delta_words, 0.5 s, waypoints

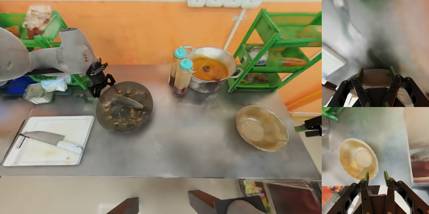R 605 501 157, -30 95 11, 90 31 -31, 53. L -317 584 406, 7 98 -18, 56 11 82, 87. Camera 628, -1 87 49, 100 1 0

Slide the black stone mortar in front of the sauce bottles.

R right 0 tipaway 0 L right 43 up 12 near 39 tipnear 2 ccw 4 tipright 8 open 1
